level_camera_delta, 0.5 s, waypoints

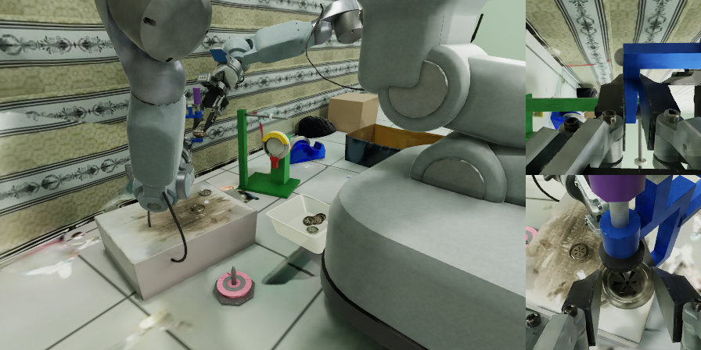R -179 233 868, -32 64 -69, -90 1 43, 36. L -207 268 849, -1 1 100, 1 -100 1, 10. Camera 518, 0 40 92, 100 0 0

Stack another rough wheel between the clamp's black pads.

R500500494499499500489 L500500500500500500490
